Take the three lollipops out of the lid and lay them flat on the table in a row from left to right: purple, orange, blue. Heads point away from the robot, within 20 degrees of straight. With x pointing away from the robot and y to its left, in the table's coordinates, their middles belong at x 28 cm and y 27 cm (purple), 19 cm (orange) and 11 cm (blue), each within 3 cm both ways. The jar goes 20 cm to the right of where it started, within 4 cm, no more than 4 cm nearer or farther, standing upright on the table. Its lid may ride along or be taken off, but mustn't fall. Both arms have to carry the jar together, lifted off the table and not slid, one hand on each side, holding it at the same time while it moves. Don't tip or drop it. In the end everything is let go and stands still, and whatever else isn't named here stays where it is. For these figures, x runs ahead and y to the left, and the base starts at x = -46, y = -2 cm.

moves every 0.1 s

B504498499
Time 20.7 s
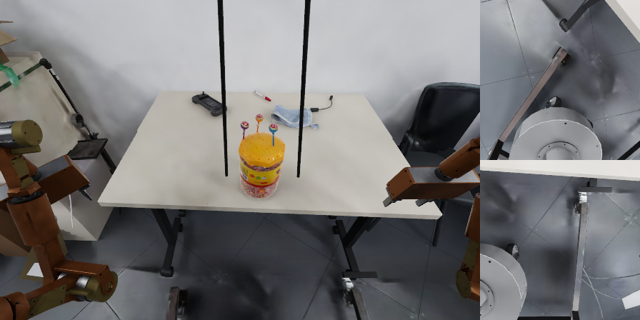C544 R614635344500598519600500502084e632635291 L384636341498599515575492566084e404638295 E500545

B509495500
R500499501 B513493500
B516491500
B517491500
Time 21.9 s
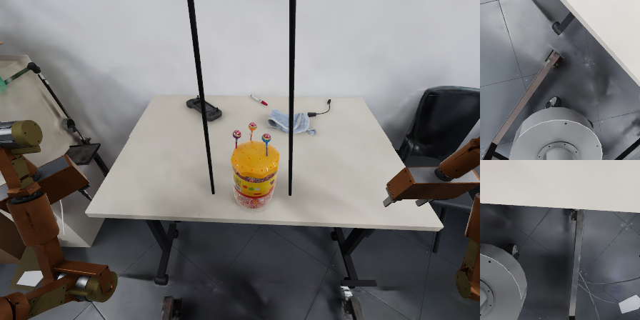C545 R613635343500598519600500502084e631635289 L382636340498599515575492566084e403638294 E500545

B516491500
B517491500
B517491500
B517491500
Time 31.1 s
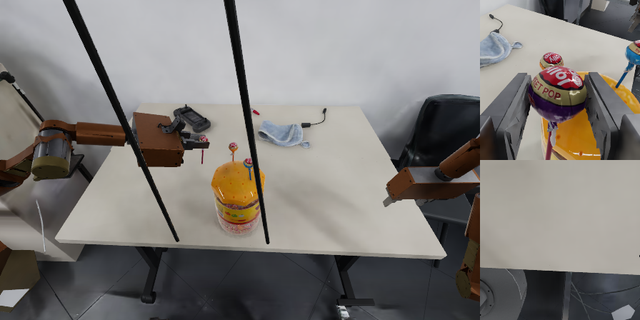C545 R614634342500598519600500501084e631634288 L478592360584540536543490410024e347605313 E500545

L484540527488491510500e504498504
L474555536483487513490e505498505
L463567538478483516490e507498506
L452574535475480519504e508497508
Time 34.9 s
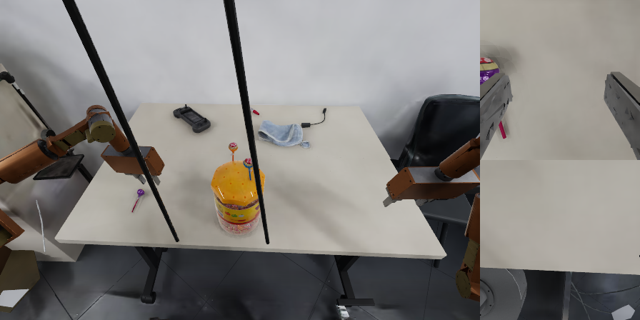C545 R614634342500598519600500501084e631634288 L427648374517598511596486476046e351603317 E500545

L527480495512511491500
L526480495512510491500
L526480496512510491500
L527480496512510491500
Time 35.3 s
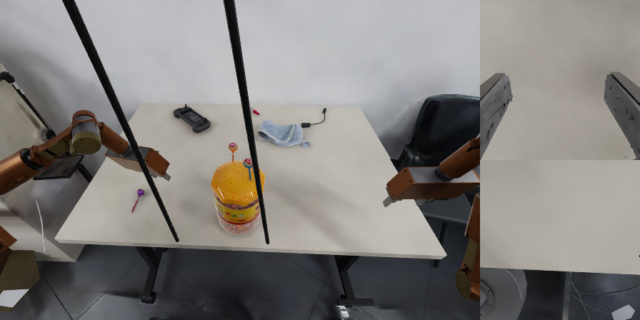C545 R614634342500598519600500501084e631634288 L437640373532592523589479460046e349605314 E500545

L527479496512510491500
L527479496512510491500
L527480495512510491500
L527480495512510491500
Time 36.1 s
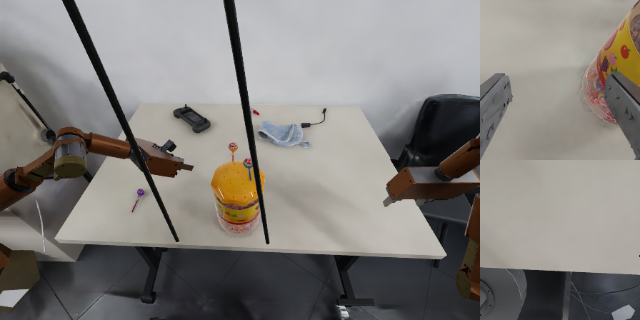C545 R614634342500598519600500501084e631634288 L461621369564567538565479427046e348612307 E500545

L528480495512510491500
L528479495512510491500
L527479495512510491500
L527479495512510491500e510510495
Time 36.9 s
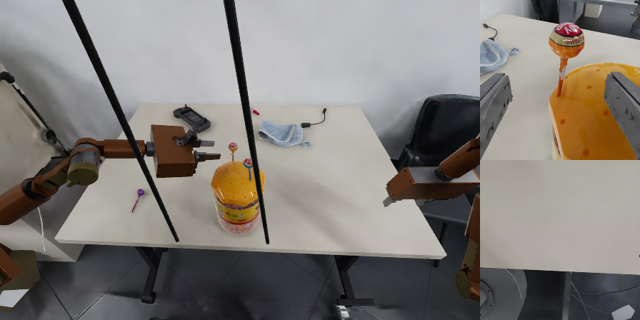C545 R614634342500598519600500501084e631634288 L484603365589531533535497406046e353618304 E500545

L512490498505505496500
L502498500
hold
hold
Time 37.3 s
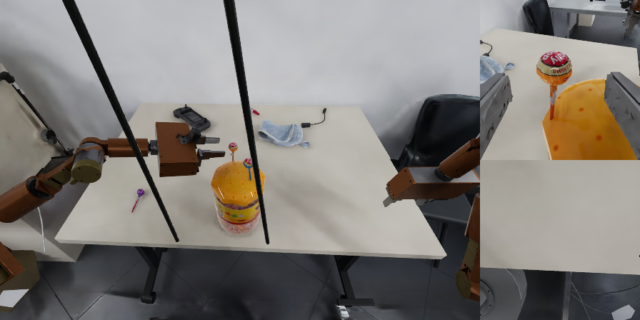C545 R614634342500598519600500501084e631634288 L488600364592526530531500405046e354617305 E500545

hold
L505503502
L510505504
L511505505
L511505505
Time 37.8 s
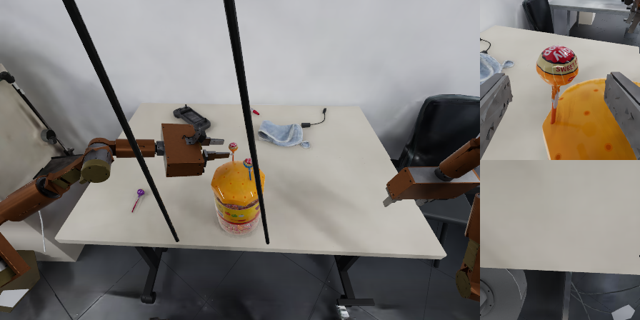C545 R614634342500598519600500501084e631634288 L491602366592527530531499405046e357618306 E500545

L512505504501500499500
L512504504
L512504504
L512504504
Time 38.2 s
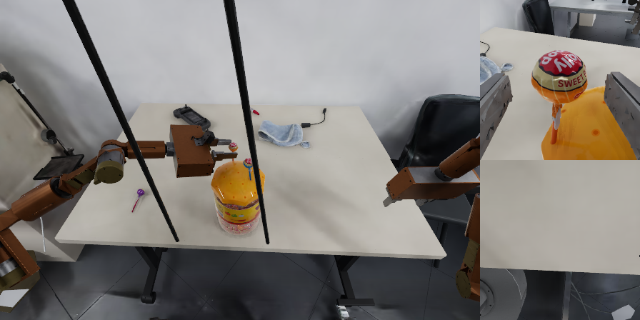C545 R614634342500598519600500501084e631634288 L496604368592526530531500405046e362619307 E500545

L507502502500500500471
L502500500500500500471
L500500500500500500490
L500500500500500500493
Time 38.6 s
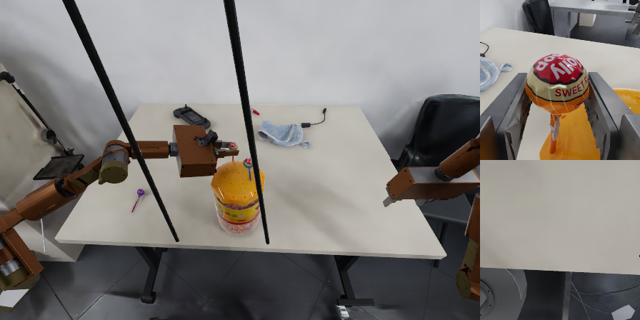C545 R614634342500598519600500501084e631634288 L498605368592526530531500405024e363619308 E500545

L500500500500500500493
L499500500500500500493
L500494500
L500488500500500500504
L498480500499499501500
L495474500498498501490
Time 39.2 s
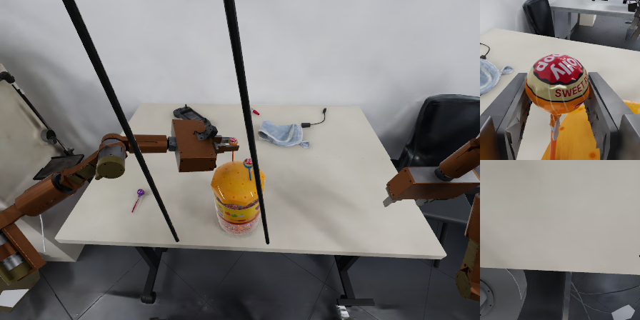C545 R614634342500598519600500501084e631634288 L497599368591527530532499405024e364617311 E500545

L485476500495496504490
L475481501491493507504
L473482502492492507500
L475483501493493506490
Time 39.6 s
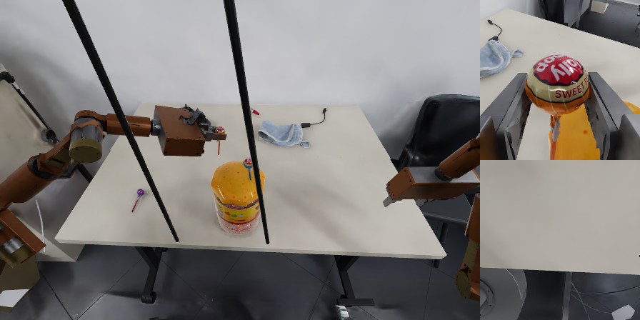C545 R614634342500598519600500501084e631634288 L488590368585539535541491409024e363612316 E500545

L486491500496496503490
L497497500499499501504
hold
L500500500500500500490
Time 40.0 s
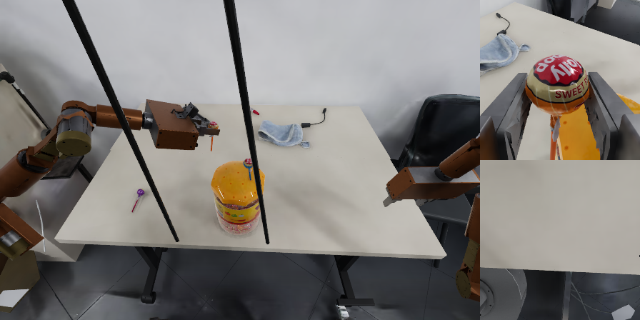C545 R614634342500598519600500501084e631634288 L485588369583541537544490411024e361609318 E500545

hold
L500500500500500500504
L499508504497499501500e501500500
L493531514490495506490e503499502
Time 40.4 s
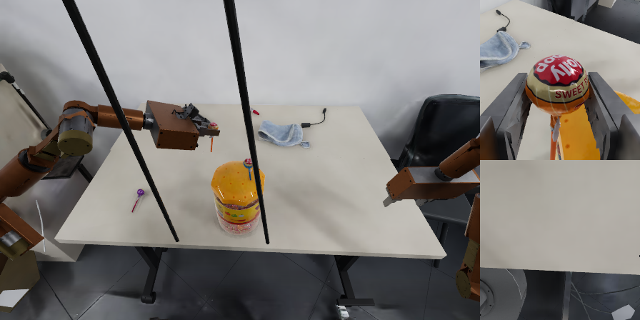C545 R614634342500598519600500501084e631634288 L484592371582544537546487412024e362609318 E500545

L483559524480489513490e506498505
L471580528473483518504e509496507
L458591525468479522500e511495508
L446592516466476525490e513495509
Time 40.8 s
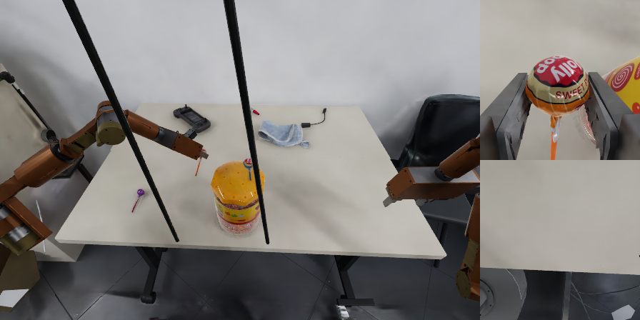C545 R614634342500598519600500501084e631634288 L469628381554579528574472439024e366608321 E500545

L437584505467473526490e513494509
L433571495469473526504e512494508
L434554488472475525500e512494508
L443537485478478522490e510495507
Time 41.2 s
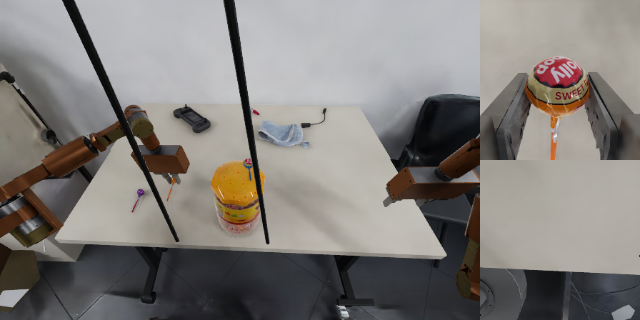C545 R614634342500598519600500501084e631634288 L440656379512599500598488486024e371605324 E500545

L457522486484484517490e507496505
L475511491490491510504e505498503
L492503497497497503500e502499501
L499501499500499500490
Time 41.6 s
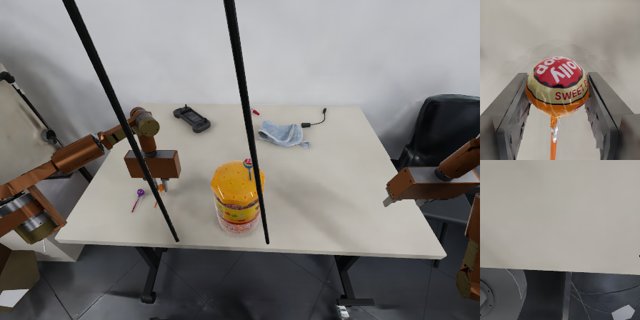C545 R614634342500598519600500501084e631634288 L431661376500599488600500498024e373604325 E500545

hold
L500500500500500500504
hold
L500505499500500501490
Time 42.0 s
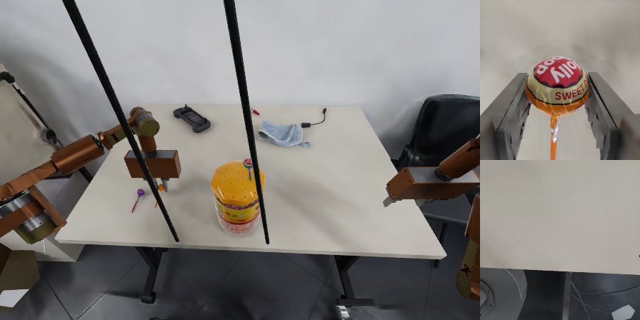C545 R614634342500598519600500501084e631634288 L431661376500599489600500499024e373604326 E500545

L500510499
L500510499500500500504
L500510499
L500508499500500500490
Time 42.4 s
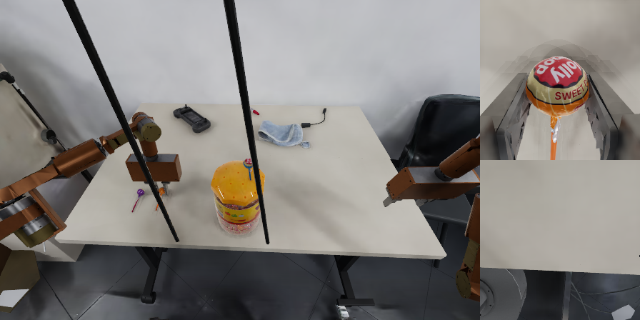C545 R614634342500598519600500501084e631634288 L431665375499599488600500499024e373606324 E500545

L500506499
L500503500500500500523
L500501500500500500523
L500500500500500500508
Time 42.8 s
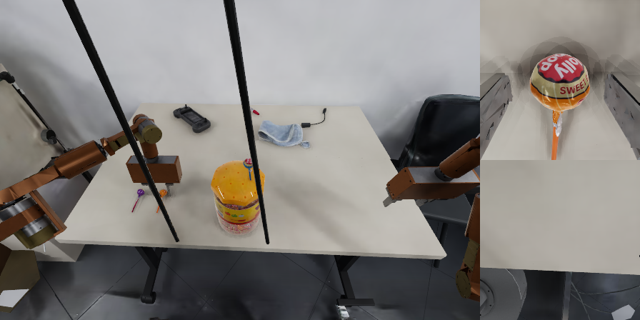C545 R614634342500598519600500501084e631634288 L431666375499599488600501499046e373606324 E500545

hold
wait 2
L500490500
L501480500
L506478498503506495500
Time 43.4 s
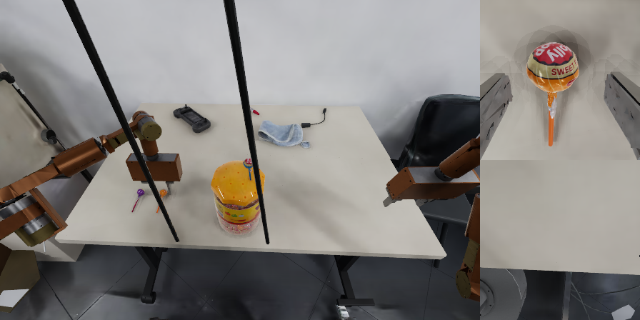C545 R614634342500598519600500501084e631634288 L432663374499599488600500498046e373605325 E500545

L512477497506511490500
L515479496507512489500
L517482494507513489500
L518482494507513489500
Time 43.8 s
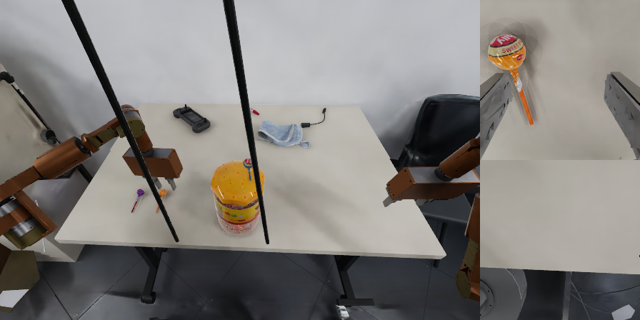C545 R614634342500598519600500501084e631634288 L439652372515599498596484477046e367606322 E500545

L518482494508512489500
L519482493508512489500
L518482493507512489500
L518482494507512489500
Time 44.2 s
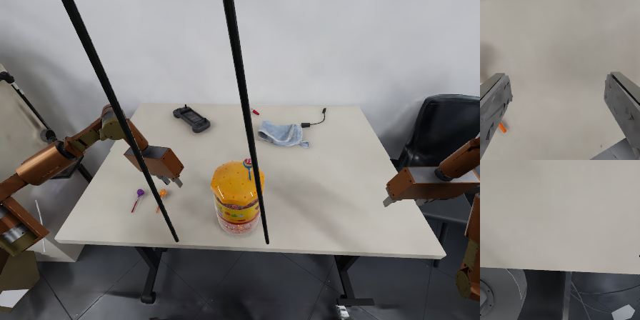C545 R614634342500598519600500501084e631634288 L448644369532594504586473456046e362608319 E500545

L518482494507512489500
L519482493507512489500
L519482493507512489500
L518482494507513489500
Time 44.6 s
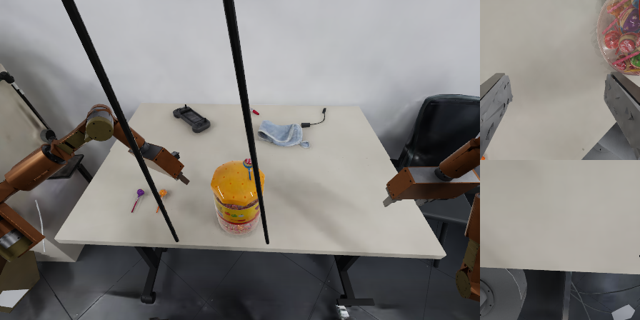C545 R614634342500598519600500501084e631634288 L456636367549587506570465437046e360610316 E500545

L518482494507513489500
L519481493507512489500
L519481493507512489500
L519482493507512489500
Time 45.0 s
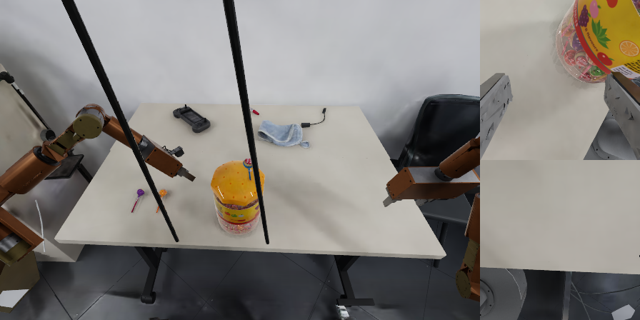C545 R614634342500598519600500501084e631634288 L464628364564577505550463422046e359612314 E500545

L519482493507512489500
L518481493507512489500
L518481493507512489500
L519481493507513489500
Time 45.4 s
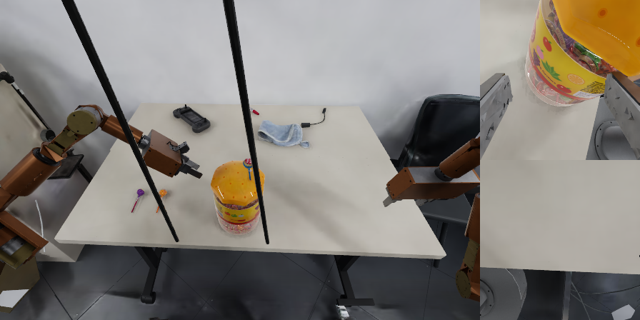C545 R614634342500598519600500501084e631634288 L472620361576565499527466410046e362614313 E500545

L519481493507513488500
L519481493507512488500
L519482493507512489500
L519481493507512489500
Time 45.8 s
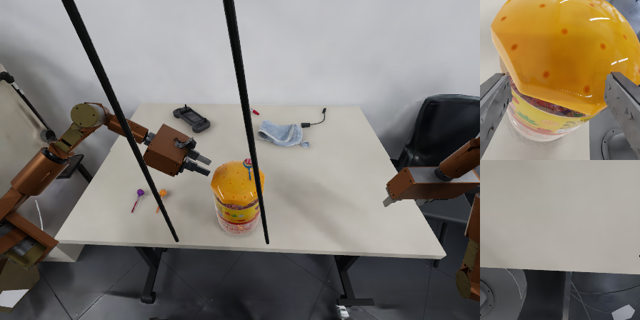C545 R614634342500598519600500501084e631634288 L480612357585551489503474403046e367616314 E500545

L519480493506512489500
L519480493506513489500
L519480493507513489500
L519481492507512489500
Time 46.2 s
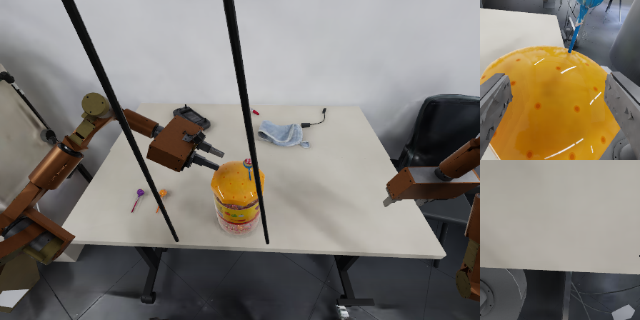C545 R614634342500598519600500501084e631634288 L489603355590537477481486403046e375617316 E500545

L518481492507512489500
L517481493507512489500
L517482493506512490500
L510490496503506495500
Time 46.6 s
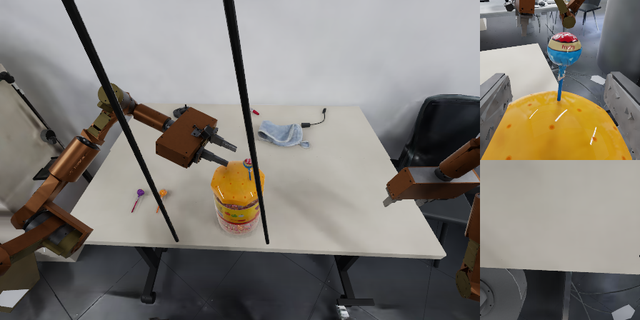C545 R614634342500598519600500501084e631634288 L496596352590527465464500407046e384616319 E500545

L503497499
hold
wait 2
L504501498
L508503495
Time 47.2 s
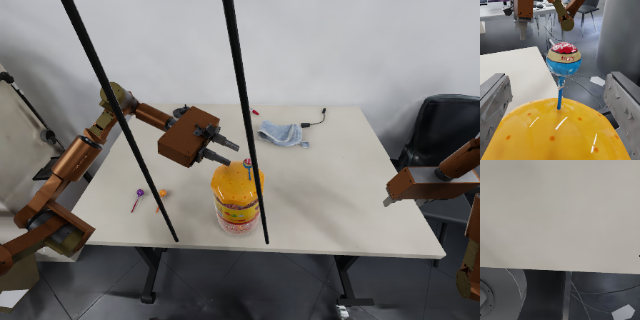C545 R614634342500598519600500501084e631634288 L497596351590527465463500407046e385616319 E500545

L509503494
L510503495
L510503495
L510503494500501499500
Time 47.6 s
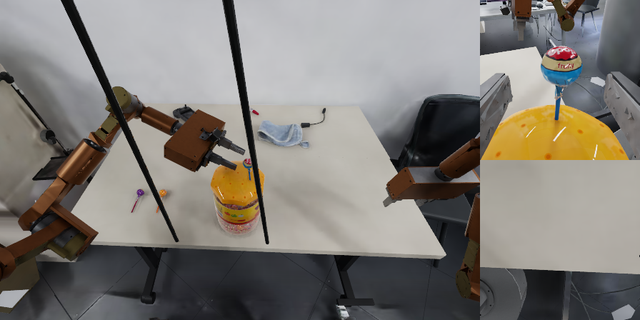C545 R614634342500598519600500501084e631634288 L501597349590527464463500407046e388617318 E500545

L510503495
L510503495
L510502496
L510502496
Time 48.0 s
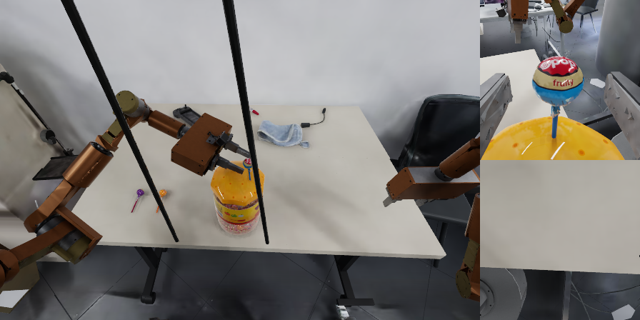C545 R614634342500598519600500501084e631634288 L505598347590526464462501407046e390618318 E500545

L505501497500500500471
L501500499500500500471
L500501500500500500490
L500501500500500500494
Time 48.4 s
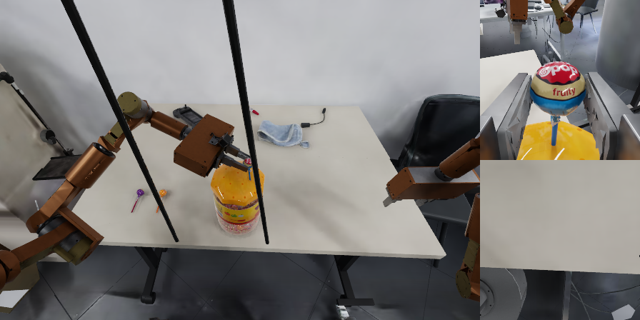C545 R614634342500598519600500501084e631634288 L506598346590526464462500407024e391618318 E500545

L500500500500500500494
L500500500500500500494
L500493500500500500504
L500486500
L494478501499498502500
L488470501497496504500
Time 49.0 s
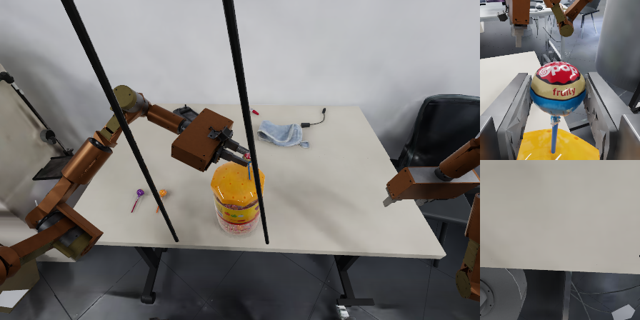C545 R614634342500598519600500501084e631634288 L506594346590527465464498407024e391616319 E500545

L474471501496493506500
L462474501495490509500
L458475502494489510500
L458475501494489510500
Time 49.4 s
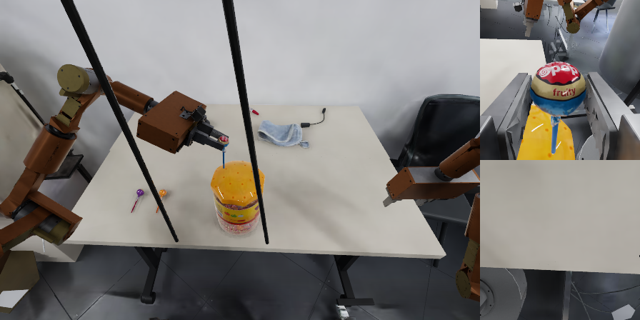C545 R614634342500598519600500501084e631634288 L490580346590536475480484403024e377609323 E500545

L463479501495490508500
L468482502497491507500
L483490501498495504500
L496497501
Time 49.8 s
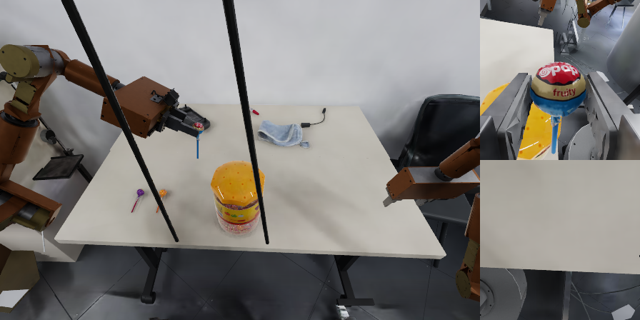C545 R614634342500598519600500501084e631634288 L479572347589542483491479403024e368603326 E500545

hold
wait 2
L501504503499499502500e502500501
L502516513495496505500e506502501
L502532525491490510500e511505500
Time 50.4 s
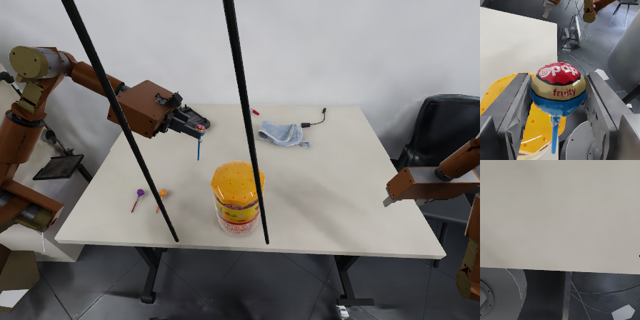C545 R614634342500598519600500501084e631634288 L479576350588545484495476403024e369604326 E500545

L501548534486485515500e517507500
L498561538483482519500e522508500
L494571539481479523500e525509499
L489578536479475526500e528510498
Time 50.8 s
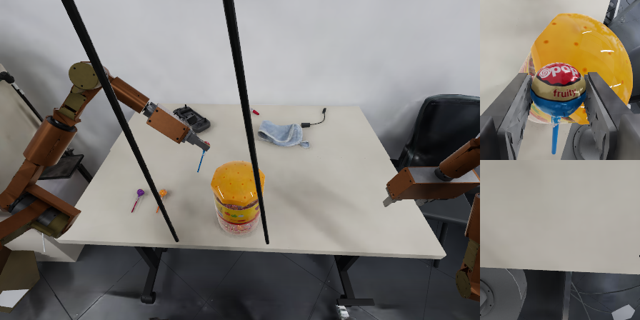C545 R614634342500598519600500501084e631634288 L477606368572570494538454420024e379608325 E500545

L483582529479473528500e529510497
L477581521480472529500e529510495
L471576514482472529500e529510494
L468567507485473529500e528509494
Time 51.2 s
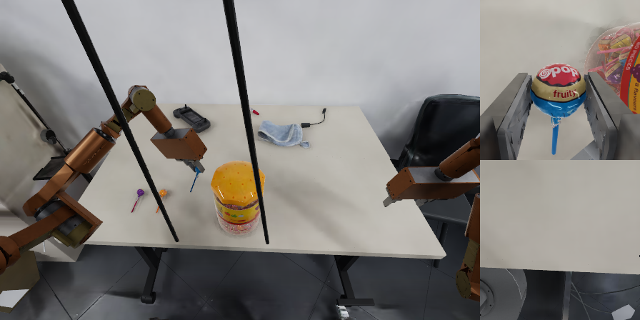C545 R614634342500598519600500501084e631634288 L465640378537593494585464461024e391612323 E500545

L468556500489474528500e526508493
L471545495492477525500e523507493
L475533494494482521500e519505495
L481521495496487516500e515503496
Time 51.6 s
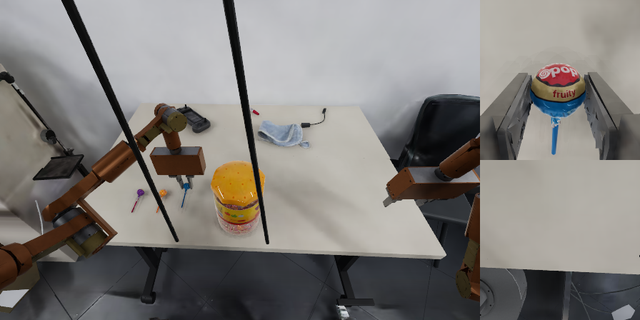C545 R614634342500598519600500501084e631634288 L453659376505599490600494494024e400614321 E500545

L489511496498492509500e508502498
L497504498499498503500e502501499
hold
hold
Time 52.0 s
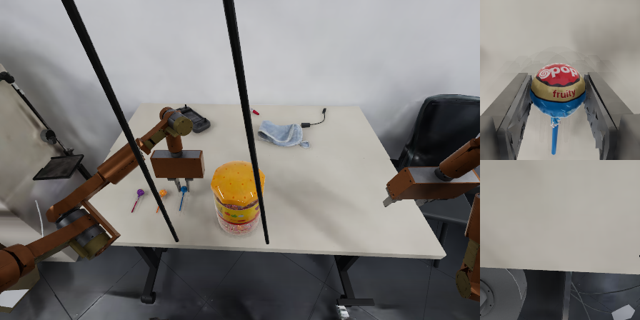C545 R614634342500598519600500501084e631634288 L451661375500599488600500499024e402615321 E500545

hold
hold
R496500501501498501476 L500505500
R493501501502497502476 L500509501
R490503501503496503493 L500508502
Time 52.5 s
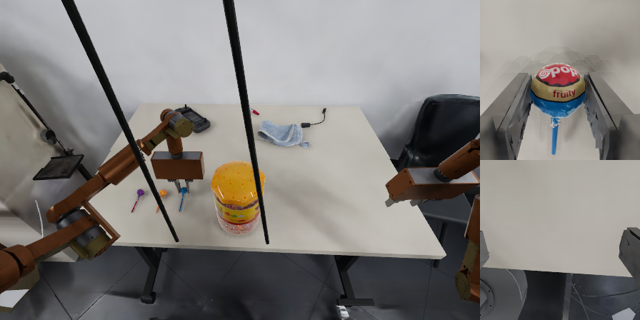C545 R612634342498598520600502504063e631635287 L451663375499599488600500499024e402615320 E500545

R487504502503494504500 L500506501
R487504501503494503500e503503491 L500506500
R487503501504495503500e505503490 L500505500500499499500
R487503501504495504500 L500503500
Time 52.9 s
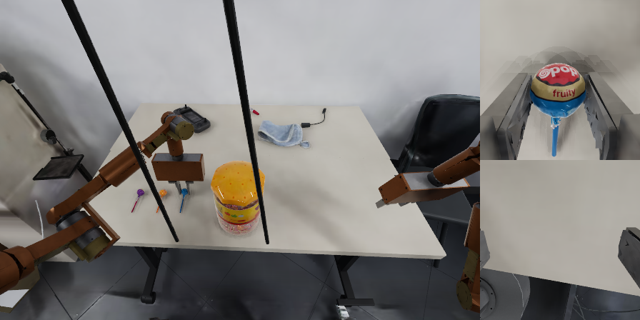C545 R606636343490596525599507513062e630637283 L451665376500599488600500498024e402615320 E500545

R487504501503495504500 L500503500
R487504501503494503500 L500503500500500500523e495498502
R487503501503494503500 L500501501500500500523e494497503
R487503502503495504500 L500500500500500500507
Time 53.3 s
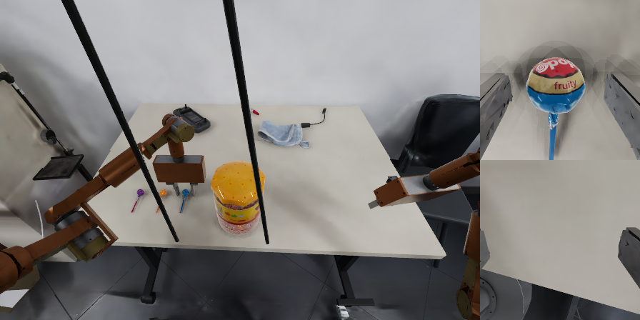C545 R601637344483594529597511521062e629639279 L451666375500599488600500498046e401615320 E500545

R487504502504495504500 L499498500500500500514
R486504501504494503500e503503488 L500497500500500500514
R487504500503494503500e504502490 L500497501
R487503501503495504500 L500496500
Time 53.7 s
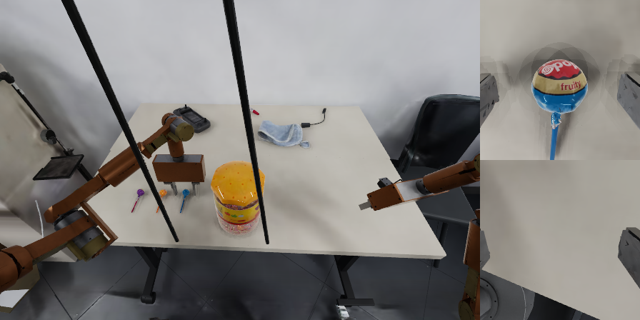C545 R594639344475591532594515531062e628641274 L451665375500599488600500498060e401615320 E500545

R486503501503495504500 L500495500
R487503501503495503500 L500495500
R487504501504494503500 L501494500503503498500
R487504501504494504500e503503487 L501494500505506495500
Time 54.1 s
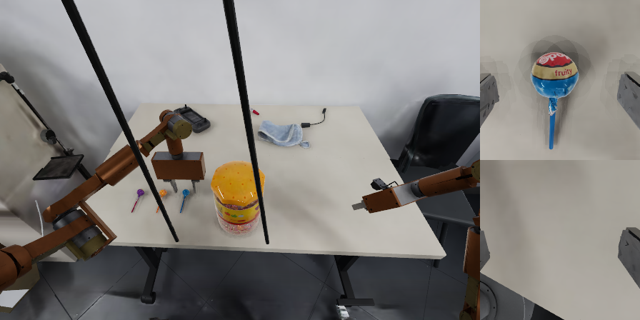C545 R589640345467588535590518539062e627642270 L452662375502600491600497495060e399615320 E500545

R487504501503495504500e503502489 L500495500505506495500
R487504501503495503500 L500496500505505495500
R487503501503494504500 L501496499505506494500
R487503501503494504500 L501496499505506494500
